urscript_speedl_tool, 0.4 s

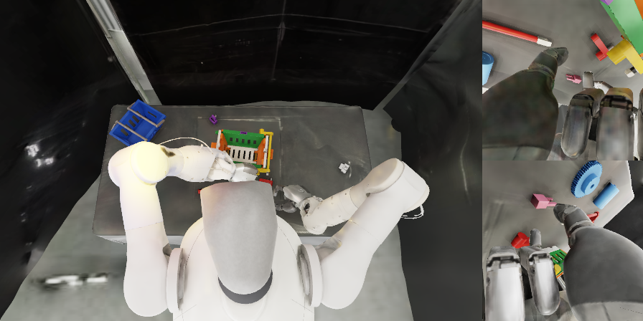R 139 1163 220, -51 86 -7, -10 -14 -98, 33, tips -50 -72 199, -47 -115 199, -25 -77 96, -5 -80 91, 13 -87 82. L 33 1125 290, 23 94 23, 96 -20 -18, 35, tips -47 74 197, -46 117 197, -25 77 98, -4 79 93, 14 85 83. Camera 1210, 0 95 32, 100 0 0

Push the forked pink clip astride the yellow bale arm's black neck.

speedl(in_tool([0.002, 0.011, 0.001, 0.02, 0.04, -0.05]), a=5) # right
rq_move(169) # right
set_thumb([0.000, 0.000, 0.000]) # right
set_index([0.000, 0.000, 0.000]) # right
set_middle([0.000, 0.000, 0.000]) # right
set_ring([0.000, 0.000, 0.000]) # right
set_little([0.000, 0.000, 0.000]) # right
speedl(in_tool([0.000, 0.000, 0.000, 0.00, 0.00, 0.00]), a=5) # left
rq_move(154) # left
set_thumb([0.000, 0.000, 0.000]) # left
set_index([0.000, 0.000, 0.000]) # left
set_middle([0.000, 0.000, 0.000]) # left
set_ring([0.000, 0.000, 0.000]) # left
set_little([0.000, 0.000, 0.000]) # left
